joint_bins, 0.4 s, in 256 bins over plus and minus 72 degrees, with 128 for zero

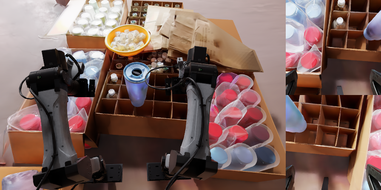R joints -12 78 99 -85 -5 -11, 276 -206 600, 46 0 -89, 1 -100 1, 98. L joints 13 76 99 -83 7 12, 275 208 612, 51 0 -86, -2 -100 -1, 98. Camera -108 -28 1127, 56 -3 -83, -4 -100 1

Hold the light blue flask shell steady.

125 117 108 148 118 127 255 125 131 119 139 126 126 151
